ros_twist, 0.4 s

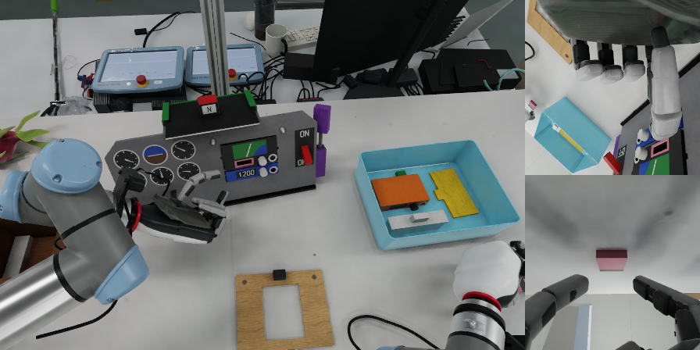R 386 -595 42, -3 -77 -64, 100 -4 0, 45, tips -6 73 238, -4 140 228, -24 81 150, -42 83 144, -64 89 139. L 611 25 125, 74 -65 -14, -39 -26 -88, 38, tips 5 84 232, 1 144 224, 19 91 151, 38 92 152, 53 88 141. Camera 216 -44 794, 53 -4 -85, -6 -100 1

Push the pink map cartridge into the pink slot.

right_twist: {linear: {x: 0.001, y: -0.008, z: -0.021}, angular: {x: 0.00, y: 0.00, z: 0.00}}
right_gripper: {position: 0.055}
right_thumb: {thumb_x: 0.000, thumb_y: 0.000, thumb_z: 0.000}
right_index: {index_x: 0.000, index_y: 0.000, index_z: 0.000}
right_middle: {middle_x: 0.000, middle_y: 0.000, middle_z: 0.000}
right_ring: {ring_x: 0.000, ring_y: 0.000, ring_z: 0.000}
right_little: {little_x: 0.000, little_y: 0.000, little_z: 0.000}
left_twist: {linear: {x: 0.000, y: 0.000, z: 0.000}, angular: {x: 0.00, y: 0.00, z: 0.00}}
left_gripper: {position: 0.045}
left_thumb: {thumb_x: 0.000, thumb_y: 0.000, thumb_z: 0.000}
left_index: {index_x: 0.000, index_y: 0.000, index_z: 0.000}
left_middle: {middle_x: 0.000, middle_y: 0.000, middle_z: 0.000}
left_ring: {ring_x: 0.000, ring_y: 0.000, ring_z: 0.000}
left_little: {little_x: 0.000, little_y: 0.000, little_z: 0.000}
